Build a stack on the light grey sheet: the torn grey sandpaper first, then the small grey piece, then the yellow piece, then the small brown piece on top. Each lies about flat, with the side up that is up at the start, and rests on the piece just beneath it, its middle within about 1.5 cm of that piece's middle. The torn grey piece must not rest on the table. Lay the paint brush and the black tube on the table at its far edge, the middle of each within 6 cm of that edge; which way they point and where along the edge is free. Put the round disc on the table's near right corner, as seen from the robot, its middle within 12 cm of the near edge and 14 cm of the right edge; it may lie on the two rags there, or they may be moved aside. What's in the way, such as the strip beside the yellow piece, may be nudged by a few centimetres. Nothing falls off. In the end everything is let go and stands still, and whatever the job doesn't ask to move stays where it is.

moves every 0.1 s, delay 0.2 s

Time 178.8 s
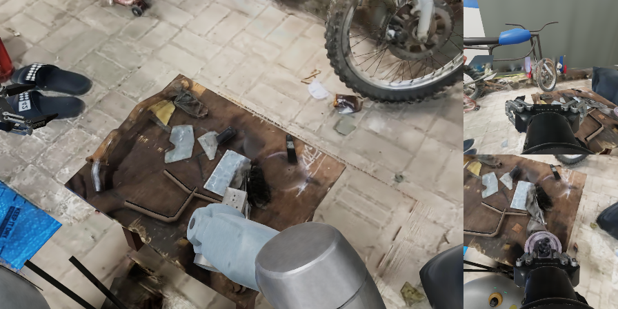C555 R500763367508594533597500476031e525623291 L403711437576528559562498421104e302721316

R501504500500500500523
R501503500500500500523
R501501501500500500518
R501501501500500500506
hold
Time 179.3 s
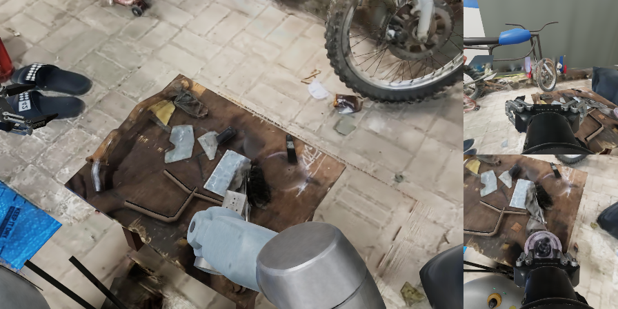C555 R500765367508594533597500476049e525624291 L403711437576528559562498421104e302721316

hold
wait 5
R499486495 L512506502498500502460
R498472490 L524512504496500504460
R498477492 L521507502498501503460e488491526
R502479489500500500540e502492473 L522507502498500503474e485486530
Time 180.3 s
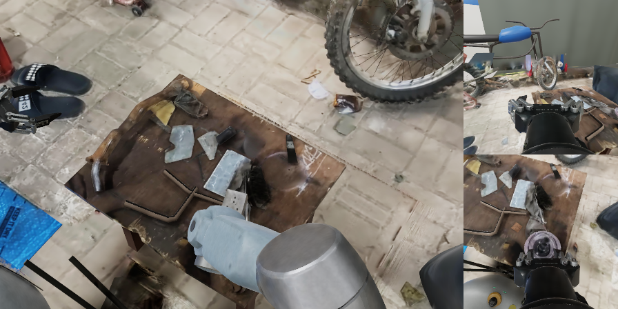C555 R501762366508594533597500476052e525622289 L405713438575532559563497422085e302722319

R506474483500500500540e502492462 L526515503496500505486
R508467484501500500540 L534516502496501505494
R504479490501500500523 L523508503498501503500e491485538
R512484489501500500511 L522510502497501504500e491482541
R520484482 L526515505496500505500
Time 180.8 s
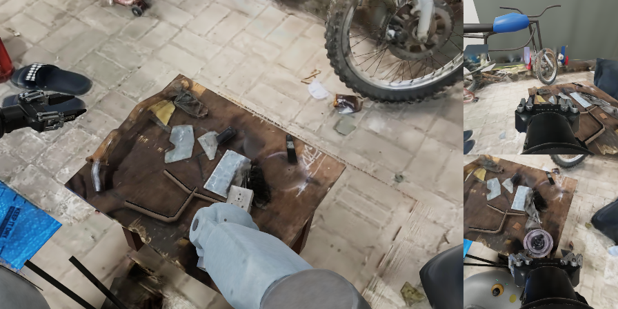C555 R503749360508594533597500476096e525617273 L418719440572539557563497423051e299719337

R526481480 L532516505496500505500
R516487487 L522510504498500503500e502483542
R513490490 L523510504497501504500e507485541
R515489489 L528515505496500506500
R518488487e489488482 L533515507496500506500
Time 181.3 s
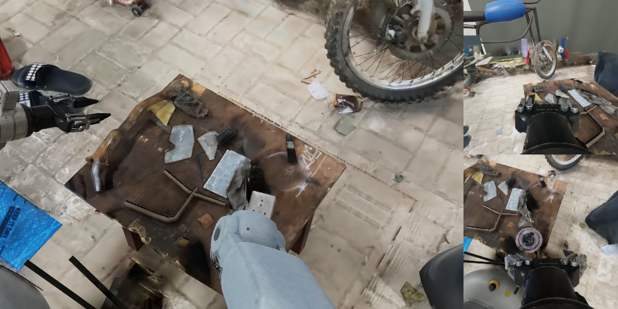C555 R512742353508594534597500476102e523615258 L430725442569548555564496423051e299712359

R512492493e487481497 L522509504498501503500e512485536
R507496498 L520508506498500503500e516490531
L526514506496499505500
Re493487509 L534515506496500505500
Re490484512 L522508505498500503500e520488529
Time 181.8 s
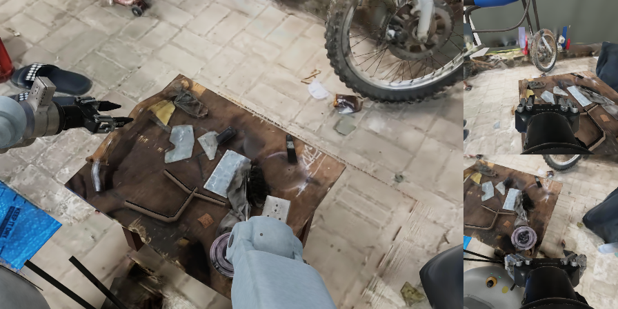C555 R517739349508594534597500476102e520611253 L442732444564557551565496424051e308707378

L521509506498500504500e521489526
L525513508497500506500
Re493490508 L534515507496500505500
Re491488510 L520508506498500503500
L520509506498500503500e524490519
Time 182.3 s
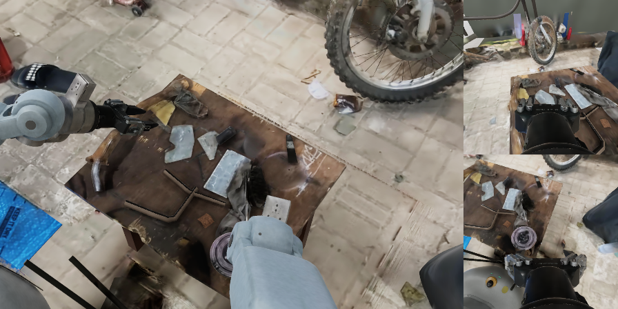C555 R517739349508594534597500476102e518607256 L456739446559565547565496424051e323706392

L526513507496499505500e533488523
L533515508496499506500
Re493491508 L520508507498500504500
Re492490510 L519510506497499504500e525488514
L526514507496499505500e534486517
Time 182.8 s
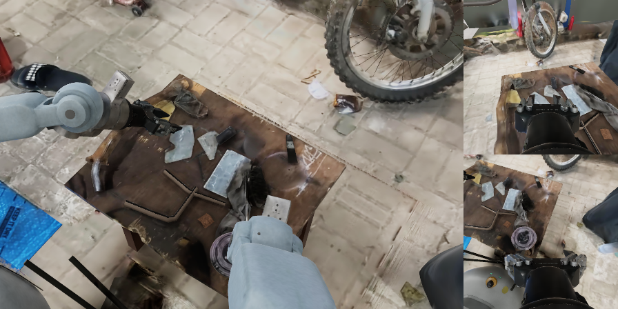C555 R517738349508594534597500476102e515604259 L468746448554572543565496424051e339703402

L534515508496500505500
L519509508498499503500
L517510508498499504500e525486510
Re495494506 L521514506497499505500e531483511
Re494493507 L524512506497500504500
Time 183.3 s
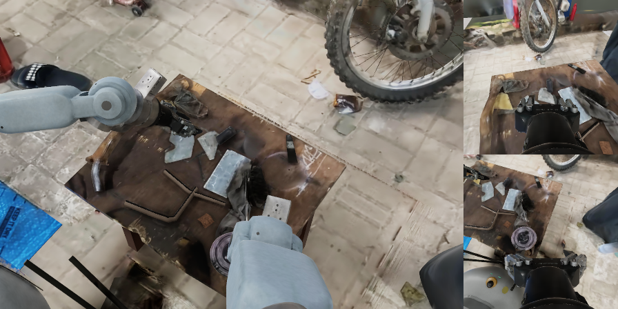C555 R517738349508594534597500476102e514601261 L480752450549578539566496425051e354699408

L518511507498499503500
L510508506498499503500e517485506
L509507503e514480507
L508504506500500502500
L508506503
